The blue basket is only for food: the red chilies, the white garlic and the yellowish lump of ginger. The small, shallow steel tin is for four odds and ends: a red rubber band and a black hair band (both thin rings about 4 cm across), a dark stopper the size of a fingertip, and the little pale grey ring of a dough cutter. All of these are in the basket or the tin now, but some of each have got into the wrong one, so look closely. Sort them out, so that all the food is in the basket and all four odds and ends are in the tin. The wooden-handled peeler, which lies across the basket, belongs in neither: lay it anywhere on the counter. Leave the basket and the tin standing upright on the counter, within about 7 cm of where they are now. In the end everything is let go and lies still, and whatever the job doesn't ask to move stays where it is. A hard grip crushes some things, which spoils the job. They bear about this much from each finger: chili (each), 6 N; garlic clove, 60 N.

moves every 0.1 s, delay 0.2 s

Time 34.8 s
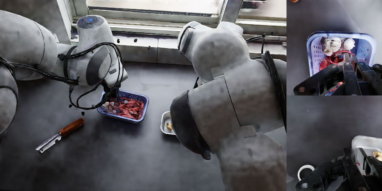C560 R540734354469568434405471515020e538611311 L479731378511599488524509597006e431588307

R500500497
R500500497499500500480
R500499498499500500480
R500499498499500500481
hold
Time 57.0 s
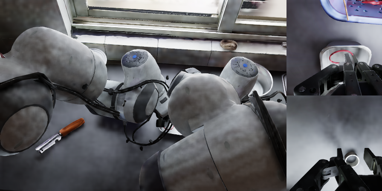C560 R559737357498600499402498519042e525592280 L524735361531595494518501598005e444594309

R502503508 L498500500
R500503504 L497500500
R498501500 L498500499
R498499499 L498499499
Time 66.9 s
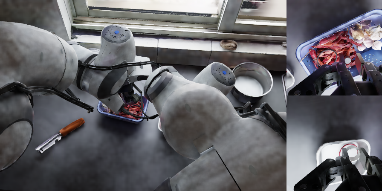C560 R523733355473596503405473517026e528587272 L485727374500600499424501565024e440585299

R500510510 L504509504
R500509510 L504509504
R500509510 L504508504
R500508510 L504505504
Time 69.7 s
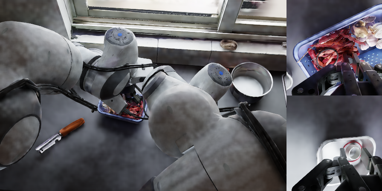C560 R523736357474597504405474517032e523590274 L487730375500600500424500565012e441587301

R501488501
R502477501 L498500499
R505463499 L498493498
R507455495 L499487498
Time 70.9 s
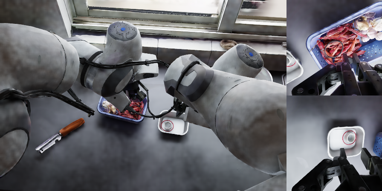C560 R533713355471596505406471516032e544577262 L491721374501600502425500566012e440583295

R543481493500499492540 L539498487498504501490
R540482496501499491540 L534500490498504501490
R543480495501498490530 L535502491498504501490
R544479493501498489517 L537504492497504501490
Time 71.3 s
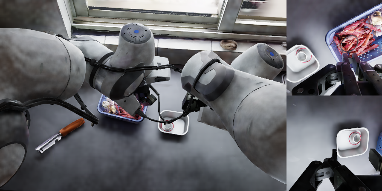C560 R540710353469595504407469519065e545576258 L499718369501600502427499568012e441582293

R549477492501498489505 L541505491497505501490
R542479493501498489500e477506478 L536506494497504501490
R543478492500498489500e480506480 L537509495498504501490
R544478491500498490500 L537512495498504501490
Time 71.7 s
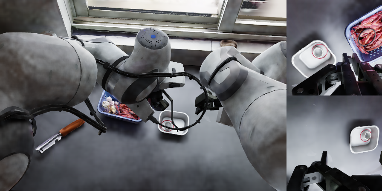C560 R552706351471596504406471519088e542576255 L508717364501600502430499572012e443583292

R548476491500498490500 L539513493497504501490
R541478492500498491500 L534513495497504501490
R542478492500499491500 L531516497497504501490
R545477491500499490500 L527519498498504501490
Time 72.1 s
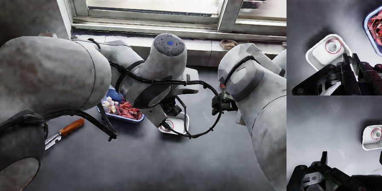C560 R563703348474596504405473518088e542576253 L517718361501600502433499574012e447585293

R548477490500499490500 L525521498498504501490
R543478491499499490500 L523520499498503501490
R538479492499499491500 L521519501
R532480493499499491500 L519518503
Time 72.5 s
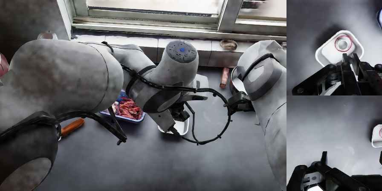C560 R573699346475597504405475518088e541576252 L523721358500600502436499577012e450587294

R529480495499498491500 L517517503
R526481496499498491500 L516516503
R523481497499499491500 L515514503
R521481498499499492500 L515513504
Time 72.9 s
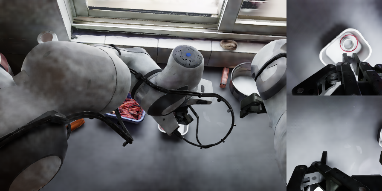C560 R580698344477597504404477518088e541577252 L525724357500600501437499578012e453589296

R518482499499499492500e489504493 L513511504
R518482500499499492500 L513511504
R518482500499499491500 L513511504
R517481501499499491500 L513512503
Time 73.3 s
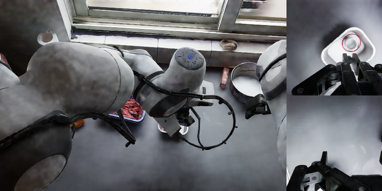C560 R584697343479598503404478518088e541577252 L527726357500600501437499578012e454590297

R516482501499499491500 L513512503
R514482502499499492500 L512511504
R512482502500499492500 L511510504
R512483502500499493500 L510509505
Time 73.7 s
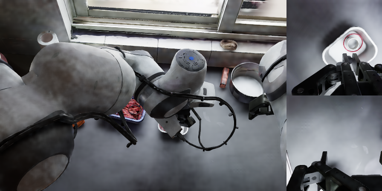C560 R586696342480598503404480517088e541577251 L527727357500600501437499578012e454591297

R511483502500499493500 L510508505
R511483502499499493500 L510508505
R508485502499500494500 L509507504
R505489501499501495500 L506506502
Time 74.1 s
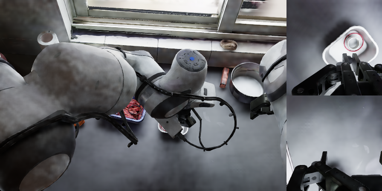C560 R587695342482598503403482516088e540577251 L528728357500600501437499578012e455592298

R503495500499502497500 L503503501
hold
R500503500 L498498500
R499504500 L497497499
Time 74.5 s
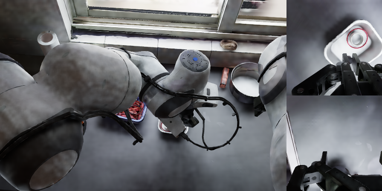C560 R589691343487599503402486516088e537578250 L531730358500600500437500578012e457593299

R499504500 L497497499
R499503500 L497497498
R499503501 L497497498
R499503501 L498497498
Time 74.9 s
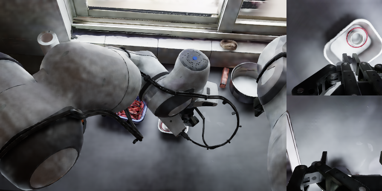C560 R589691342487599502402487517088e537578250 L531730358500600500437500578012e456594300

R499503501 L498497499
R499502501 L498497499
R500502501 L498498499
L498499499
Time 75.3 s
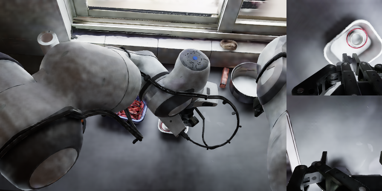C560 R589692342487599502402487517088e537578250 L530730358500600500437500578012e456594300

L498500499
L498500499
L498501499
R501499502 L498501499
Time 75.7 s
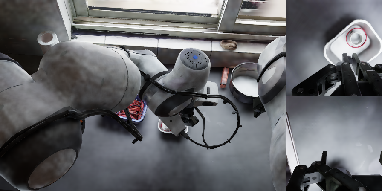C560 R588692342486599502402486517088e537578250 L530729358500600500437500578012e456593299

R501499502 L498500499
hold
hold
hold
hold
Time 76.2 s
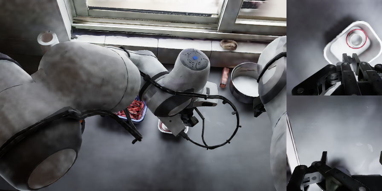C560 R589692342486599502402486517088e537578250 L530729358500600500437500578012e456593299

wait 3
L501506500
L501511499
L501515499
L503519500
L504520502
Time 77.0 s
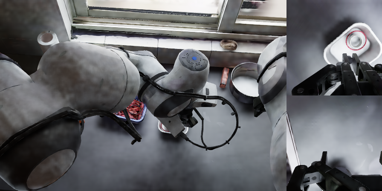C560 R589692343487599502402486517088e537578250 L529729357499600500437500578012e456593299

L505520503
L505517504
L505515505
L505511505
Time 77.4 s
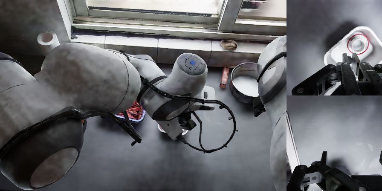C560 R589692343487599502402486517088e537578250 L529733356500600499438500578012e457594300

L505509505
L505508506501500500514
L505508506501500500507
L505508505500499500507
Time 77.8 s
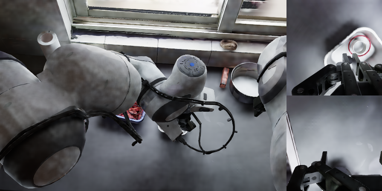C560 R589692343487599502402486517088e537578250 L529734356500600499438500578012e457595301

L505507505
L505506505
L505505503
L503504501
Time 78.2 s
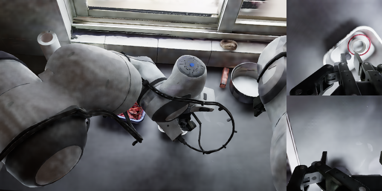C560 R589692343487599502402486517088e537578250 L529735357500600500438500578019e457595301

L503501500
L502497500
L501496499
L499496499
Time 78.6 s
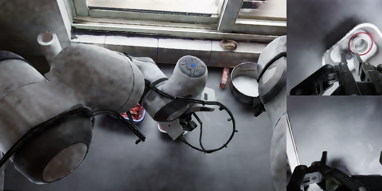C560 R589692343487599502402486517088e537578250 L530737358500600499437500578019e459597302

L498487498
L497477498
L491459500
L484444501
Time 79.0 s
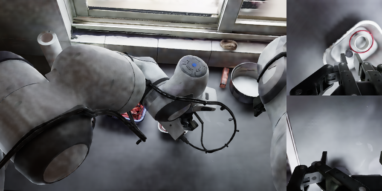C560 R589692343487599502402486517088e538578250 L531736358500600500437500578019e458596302

L470450505
L458461507
L450477506
L445490505497502499500
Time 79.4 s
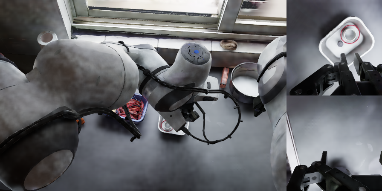C560 R589692343487599502402486517088e538578250 L529724362499600502436498577019e454592298

L445496504497503499500
L450497503497503498500
L452497504498503497500
L455497504498502497500
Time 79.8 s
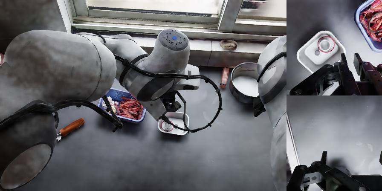C560 R589692343487599502402486517088e538578250 L514720367497600501436497577019e448587297

L462497502499502497500
L467499500499502497500
L473501498499503497500
L477503496499503497500
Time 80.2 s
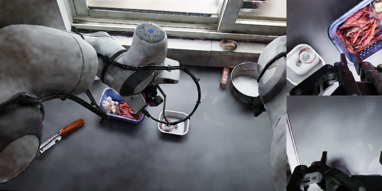C560 R589692343487599502402486517088e538578250 L502721372497600501436498576019e443586297

L482502495499503497500
L486503495499502497500
L488504494499502497500
L490505494499502497500
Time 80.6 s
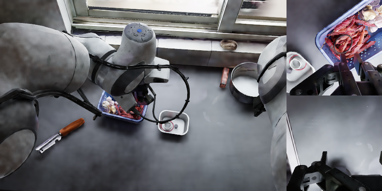C560 R589692343487599502402486517088e538578250 L496722373497600501436497577019e442585298

L490506495498503497500
L492506495498503497500
L493506496498503497500
L494508496499502497500
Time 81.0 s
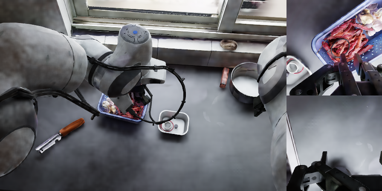C560 R589692343487599502402486517088e538578250 L494724373497600501436498577019e441585298

L496507496499502497500
L497507495499502497500
L497505495498502497500
L497504495498502498500
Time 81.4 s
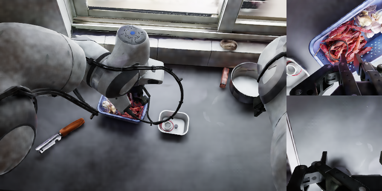C560 R589692343487599502402486517088e538578250 L493725373498600501436498577019e441585298

L497503496499502498500
L497503496499502498500
L498503496499502498500
L498502497
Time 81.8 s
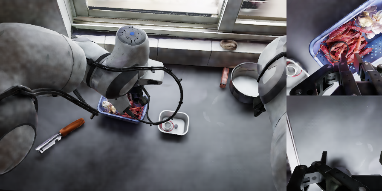C560 R589692343487599502402486517088e538578250 L492725373498600501436498577019e441585298

L499500498
L501499498
L502498498
L502498498
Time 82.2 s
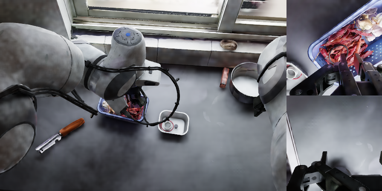C560 R589692343487599502402486517088e538578250 L491726373499600500437500578019e441585299

L502498499
L500498499
hold
hold
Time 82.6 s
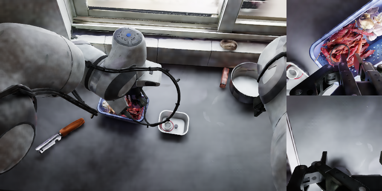C560 R589692343487599502402486517088e538578250 L492726372500600500437500578019e441585299

hold
hold
hold
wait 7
L500504500
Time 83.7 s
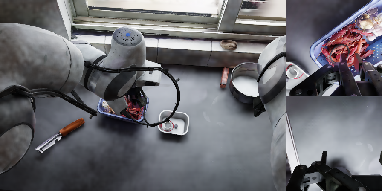C560 R589692343487599502402486517088e538578250 L492726372500600500437500578019e440585298

L500508500
L500509500
L501511501
L501513502
L502513503
L502513504
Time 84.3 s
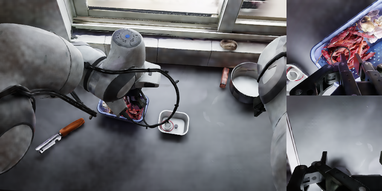C560 R589692343487599502402486517088e538578250 L491727371500600500437500578019e440585298

L502514505
L502513505
L502512505
L502511505
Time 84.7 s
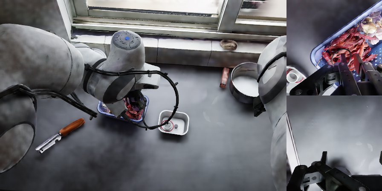C560 R589692343486599502402486517088e538578250 L491728371500600500437500578019e441586299

L502510506
L502509506
L502508505
L502506505
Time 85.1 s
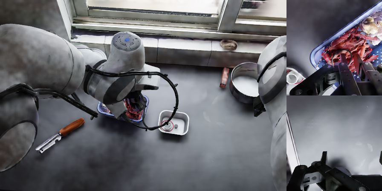C560 R589692343486599502402486517088e538578250 L491729371500600500437500578019e441586299

L502503506
L501501505
L500500504
hold
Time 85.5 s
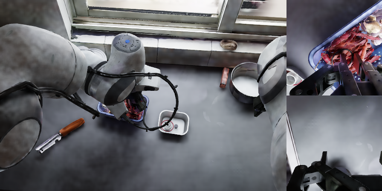C560 R589692343486599502402486517088e538578250 L492731372500600500437500578019e442587301

hold
L498500499
L498500499
L498500499
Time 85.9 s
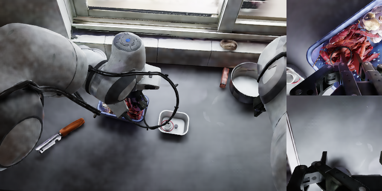C560 R589692343486599502402486517088e538578250 L492731373501600500437500578019e442588301

L498500499
L498500498
L499500498
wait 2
L499500499500500500481
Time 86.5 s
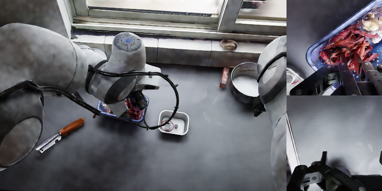C560 R589692343486599502402486517088e538578250 L492731373500600500437500578019e442588301

L500499499500500500481
L500499499500500500483
L501500497499501500494
L501500498500501500494
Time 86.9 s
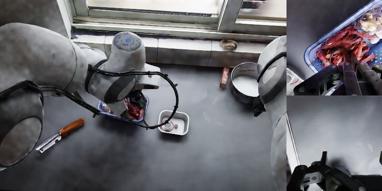C560 R589692343486599502402486517088e538578250 L491731373500600500437500578006e442588301

L501500498500501500494
L501500498
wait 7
L499492500
L499485500
L504470498
L509456497
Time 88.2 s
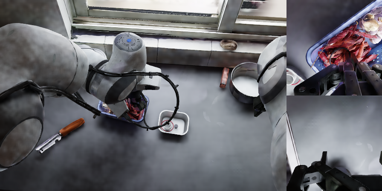C560 R589692343486599502402486517088e538578250 L492731372499600500437500578006e442587301

L523457493
L536463490
L538475490
L543486489
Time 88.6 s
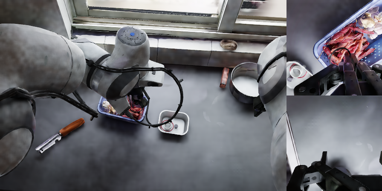C560 R589692343486599502402486517088e538578250 L494723371498600500439499579006e441585297

L544493490
L541496493499497499495
L544500495
L546503496
